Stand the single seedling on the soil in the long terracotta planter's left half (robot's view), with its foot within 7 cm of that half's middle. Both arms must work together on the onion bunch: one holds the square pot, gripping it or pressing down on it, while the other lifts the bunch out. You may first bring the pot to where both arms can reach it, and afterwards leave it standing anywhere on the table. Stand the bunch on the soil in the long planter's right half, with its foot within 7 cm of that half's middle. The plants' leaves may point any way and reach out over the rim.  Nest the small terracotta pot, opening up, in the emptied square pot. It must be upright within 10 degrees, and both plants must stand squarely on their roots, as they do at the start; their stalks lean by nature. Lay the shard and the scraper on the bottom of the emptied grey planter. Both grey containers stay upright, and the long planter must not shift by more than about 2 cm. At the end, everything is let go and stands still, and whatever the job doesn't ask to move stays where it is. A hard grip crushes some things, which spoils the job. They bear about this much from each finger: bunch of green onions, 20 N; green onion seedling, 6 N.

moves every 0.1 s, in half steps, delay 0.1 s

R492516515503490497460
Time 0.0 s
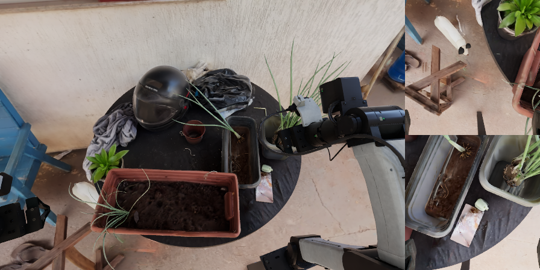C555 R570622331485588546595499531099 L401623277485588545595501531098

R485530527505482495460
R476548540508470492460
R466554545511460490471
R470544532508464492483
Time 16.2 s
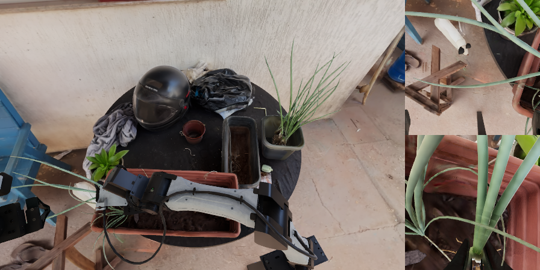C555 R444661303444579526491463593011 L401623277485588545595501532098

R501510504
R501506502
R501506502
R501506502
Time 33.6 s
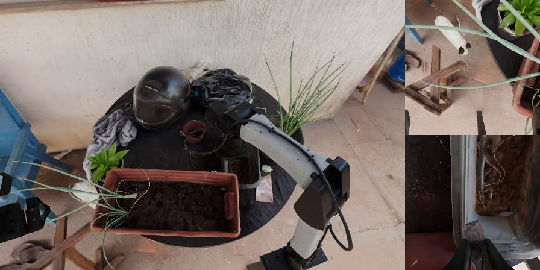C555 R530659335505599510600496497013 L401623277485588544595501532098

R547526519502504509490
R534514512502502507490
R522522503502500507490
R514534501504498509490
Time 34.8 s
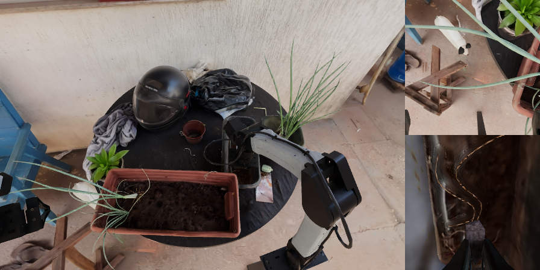C555 R542684339504599512600497492013 L401623277485588544595501532098

R495516497501500506490
R495514497
R492514498
R492516498
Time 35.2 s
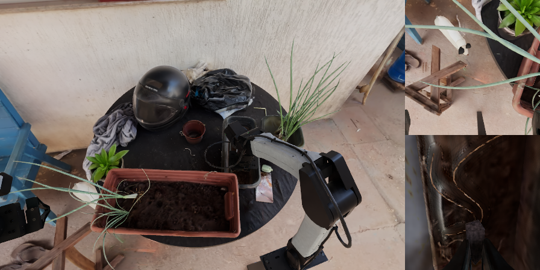C555 R543688339504599513600498492013 L401623277485588544595501532098

R492514498
R490514498
R490512498
R493510496
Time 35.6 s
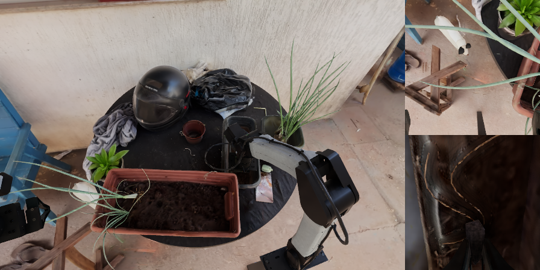C555 R543691339504599513600497492013 L401623277485588544595501532098

R492504498
R490500498
R490496500
R490496500
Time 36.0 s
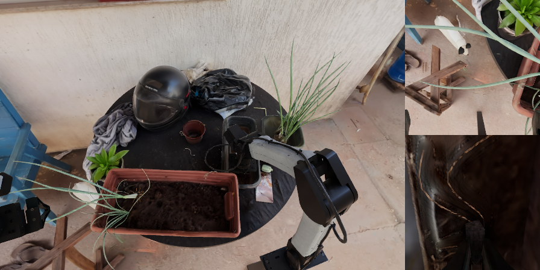C555 R543693339504599513600497492013 L401623277485588544595501532098

R490496500
R490496500
R492496500
R494496501
R496496501
R498496501
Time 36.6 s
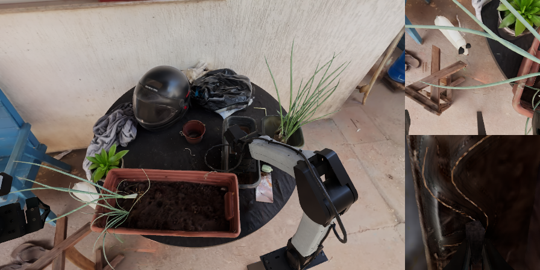C555 R542693339502599512600499492013 L401623277485588544595501532098

R498496501
R499496504
R500496502
R500496502
R500496502
R500496502
R500496502
R500496502
R500496502
R500496502
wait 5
R498498501500500500514
R498498501500500500511
R500498502500500500508
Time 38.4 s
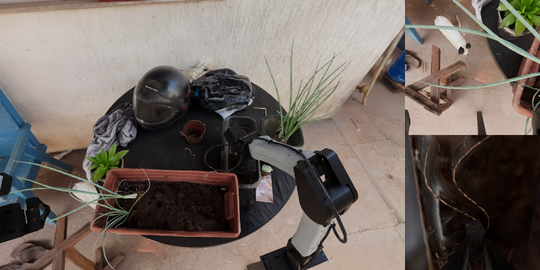C555 R542693339502599512600499492019 L401623277485588544595501532098

hold
hold
hold
hold
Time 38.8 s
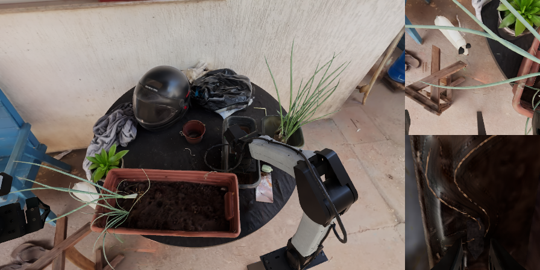C555 R542693339502599512600499492023 L401623277485588544595501532098

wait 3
R500472500504500501500
R500442500507500504500
R497412503513500507500
R494396507517500508500
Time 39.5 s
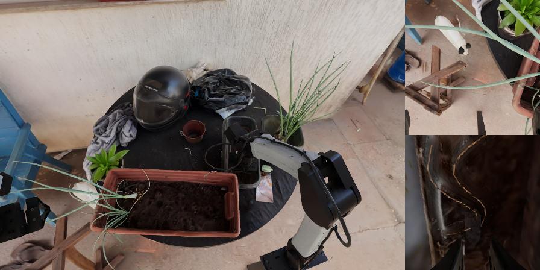C555 R542688338501599512600500492023 L401623277485588544595501532098

R496388507509500504540
R497384503502500500540
R504382491496498499534
R511382478494498499517
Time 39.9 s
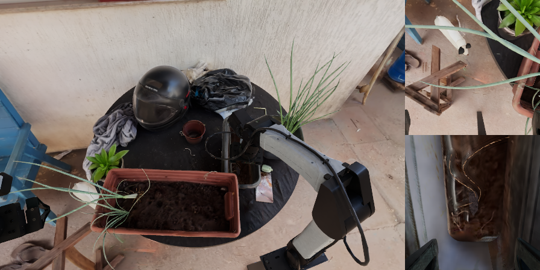C555 R543668338500599514600501492067 L401623277485588544595501532098

R524418460504500499507
R531450450516500500500
R541474432517502498500
R535494447512502495500
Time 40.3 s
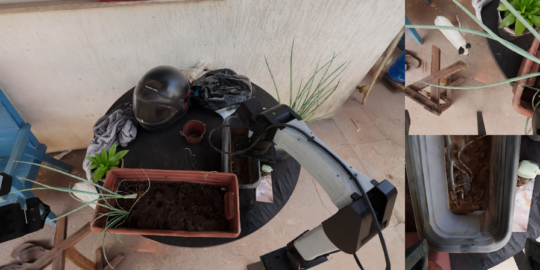C555 R547653331499599517600502492079 L401623277485588544595501532098

R535512449512502493500
R538526443511502490500
R548526429513504491500
R537518449512504493500
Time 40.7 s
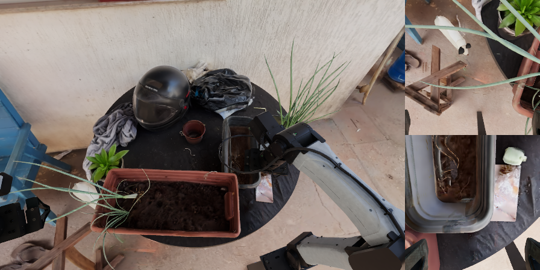C555 R553652320499597524600503492079 L401623277485588544595501532098

R535534457512504493500
R537554457513504491500
R546566445511504488500
R536548461509504490500
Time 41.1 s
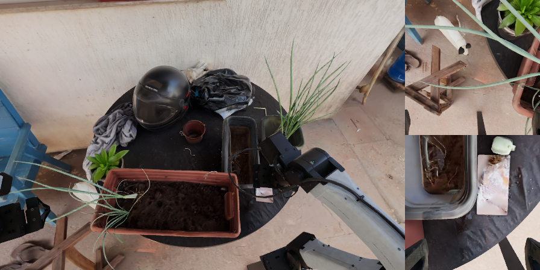C555 R558656312500595532600503491079 L401623277485588544595501532098

R527560480508504492500
R522580493508504492500
R528600488507504489500
R523576489503504488500
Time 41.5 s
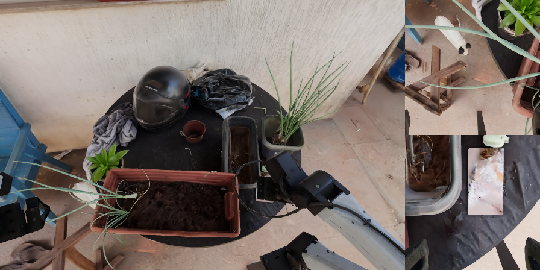C555 R561663308500592538599504491079 L401623277485588544595501532098

R520568494500502490500
R516564502502502492500
R517568498500502492500
R517562496498502489500
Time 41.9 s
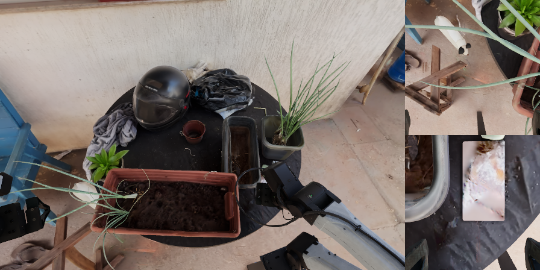C555 R563674308500591541599504490079 L401623277485588544595501532098

R518552500498500489500
R518546500498500489500
R516542500496500489500
R515540497496500491500
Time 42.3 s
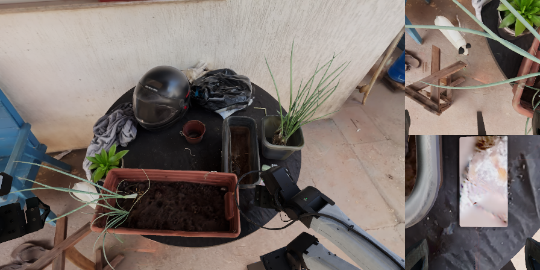C555 R563679309500590543599505490079 L401623277485588544595501532098

R517538498496500491500
R517540496494500490500
R515540495494500490500
R512534495494500490500
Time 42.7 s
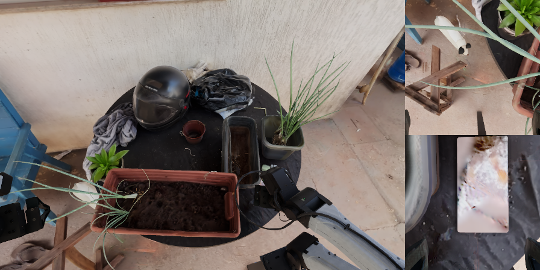C555 R563682310501590543599505489079 L401623277485588544595501532098

R512528493494500490500
R512524493496500493500
R512522493498500493500
R512522493498500493500
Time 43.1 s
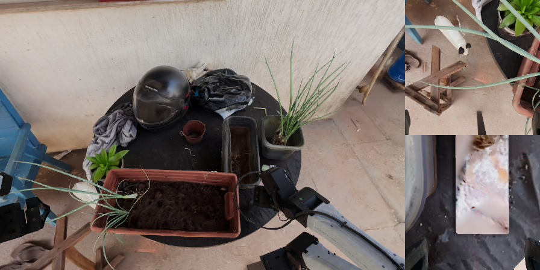C555 R563683310501590543599504489079 L401623277485588544595501532098

R512524493496500493500
R510516494498500493500
R509508498
R506504499
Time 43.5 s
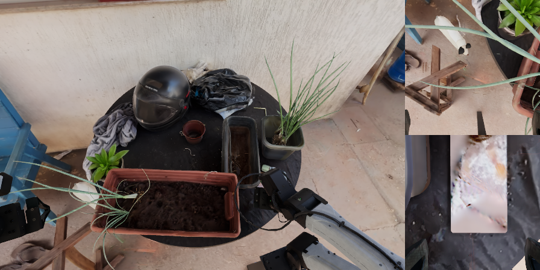C555 R564685309503591541599502489079 L401623277485588544595501532098

hold
hold
hold
hold
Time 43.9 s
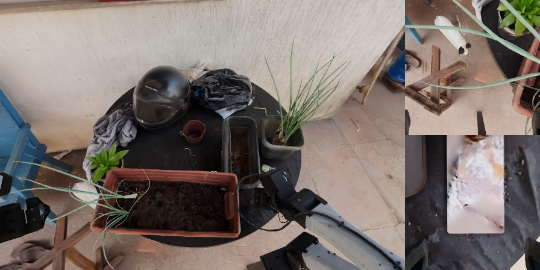C555 R565686309504591542599501489079 L401623277485588544595501532098

R500518502
R501536506
R502534500
R504530499
R501526502
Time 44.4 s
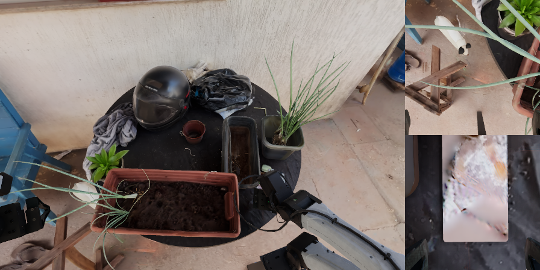C555 R565691310505591541599500489079 L401623277485588544595501532098

R500526502
R500524500
R500520500
R498518500
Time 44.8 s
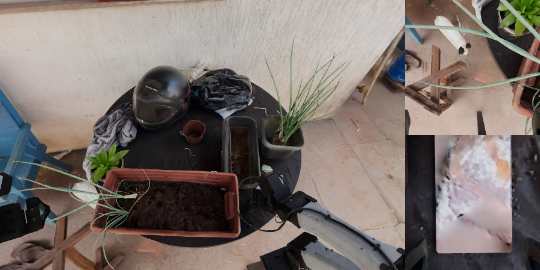C555 R566695311505591542599500489079 L401623277485588544595501532098

R496518501
R498518501
R498516500
R497510497
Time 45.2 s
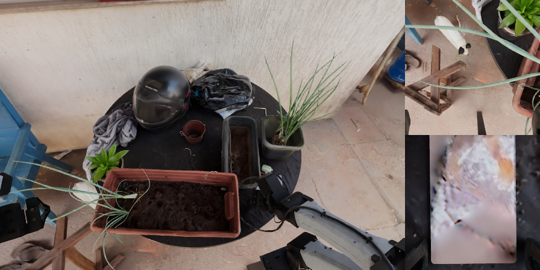C555 R566698312505591542599499489079 L401623277485588544595501532098

R498508493
R498508493
R498506493
R498506493
R498506493
R498506493
R498506493
R498506493498500501478
R498506493498500501478
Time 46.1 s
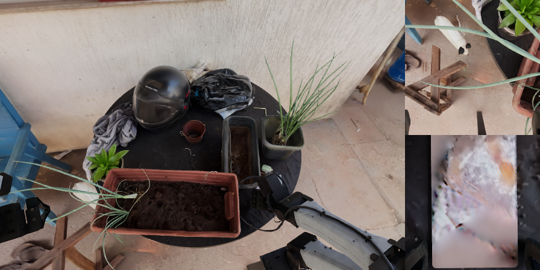C555 R566698313505590543599500489073 L401623277485588544595501532098

R498506493496500501490
R498506493496500501492
R498504493498500501492
R498504493498500501492
R499504494
R499504496
R499504496
R501504496
R501504496
R501504496
R499504496
R499504494
R502484490
R505464487
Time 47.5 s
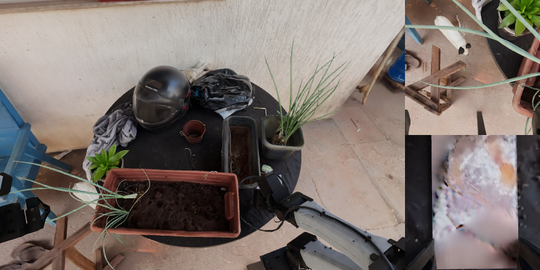C555 R566698313505590543599500489066 L401623277485588544595501532098

R511440490
R507416512505500503490
R508388535513498507490
R509368549519496507490
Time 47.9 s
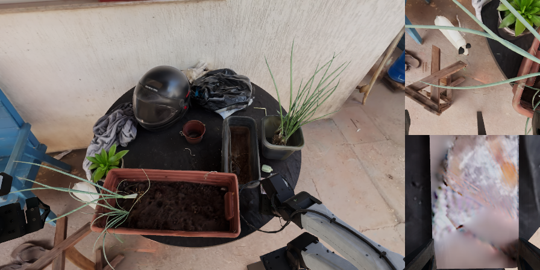C555 R570693306508594533599496487066 L401623277485588544595501532098

R501362558519494505490
R496364561519494505490
R492382558518494504490
R492400551516496502490
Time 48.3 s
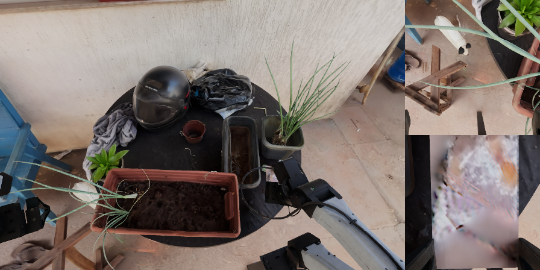C555 R571676311506593536599499487066 L401623277485588544595501532098

R494432535512496501490
R495450530514496501490
R499462522512498501490
R499462522514498501490
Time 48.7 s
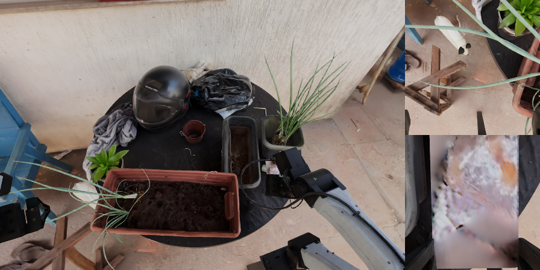C555 R570671313505593535599499488066 L401623277484588544595501532098

R499462522514498501490
R499462522514498501490
R500468518512500501490
R501478513508500500490
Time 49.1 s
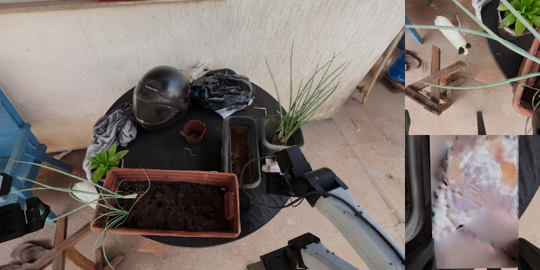C555 R570668315504592538599500489066 L401623277484588544595501532098

R502488507
R503494503
R501496502
R501498502
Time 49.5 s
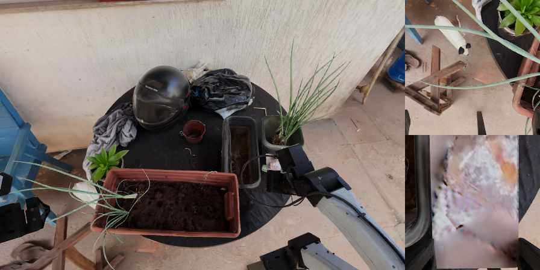C555 R570666316504591540599501489066 L401623277484588544595501532098

hold
hold
hold
hold
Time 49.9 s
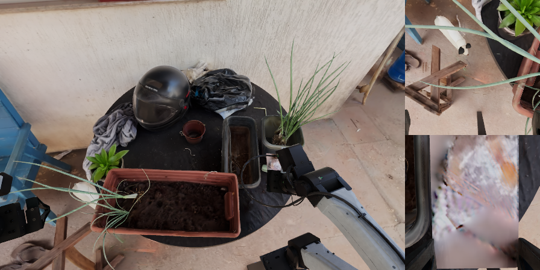C555 R570666316504591541599500489066 L401623277484588544595501532098

hold
hold
R488480516
R478456530
R458436554
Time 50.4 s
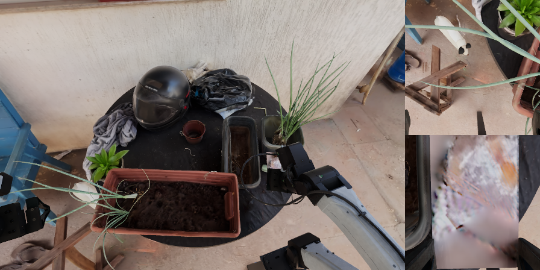C555 R569663318505591541599500489066 L401623277484588544595501532098

R441434566498500500490
R435460567
R437492559500502502490
R439514549
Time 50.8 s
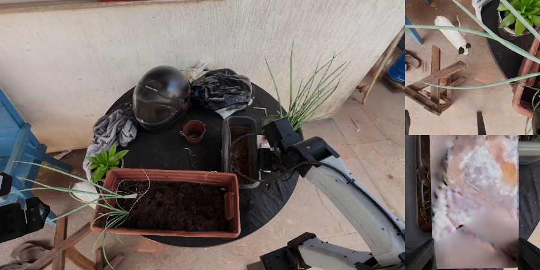C555 R560653329504591541600499491066 L401623277484588544595501532098

R440532545
R441546541
R446558534
R464544520
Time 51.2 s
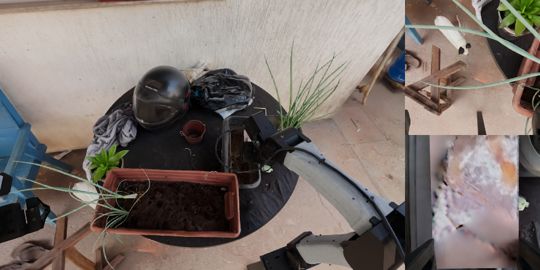C555 R551657337503591542600500492066 L401623277484588544595501532098

R474546525496502499490
R474550539
R469562550
R480546532
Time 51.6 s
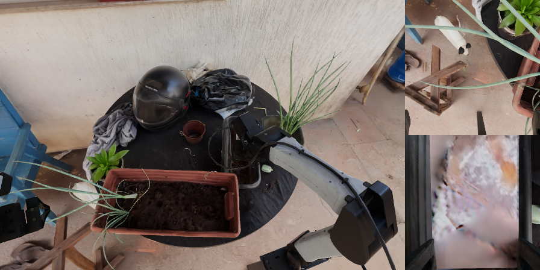C555 R545664343503591542600501491066 L401623277484588544595501532098

R498544534
R508544545
R511546542498498500490
R513562524495496497490
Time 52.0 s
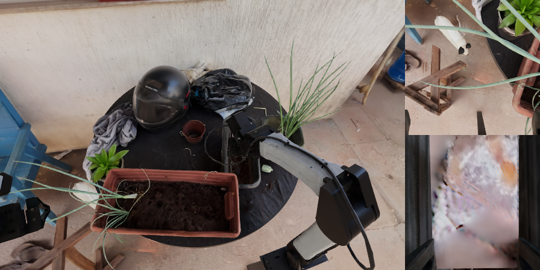C555 R542672351503590543600501490066 L401623277484588544595501532098

R505568514496494499490
R505562497492494498490
R511574480486496497490
R509570481488496497490
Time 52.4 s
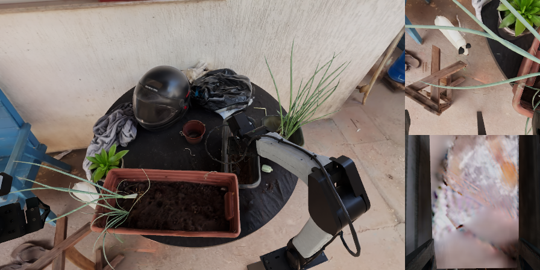C555 R543679357504589545600501491066 L401623277484588544595501532098

R509570481488498499490
R509566480486498499490
R509558478488498499490
R507552479490498500490
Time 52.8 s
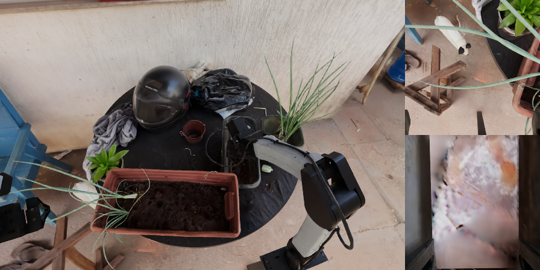C555 R543685357504589545600500491066 L401623277484588544595501532098

R508550477490496500490
R508552477488496499490
R508550477488498497490
R508550477488498497490
